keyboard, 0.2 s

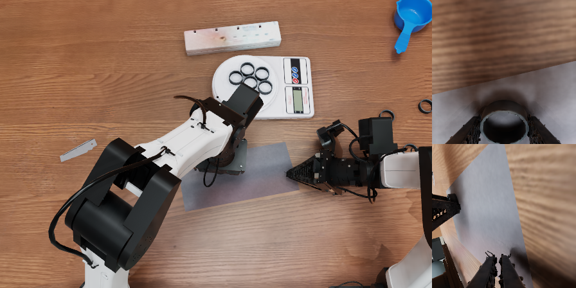R 143 887 245, -84 53 12, 52 85 -8, 0. L -3 882 261, 1 100 0, 100 -1 -8, 31. Camera 901, -1 94 33, 100 1 0

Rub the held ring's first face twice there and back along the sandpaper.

L> a26 r2 s1 x31
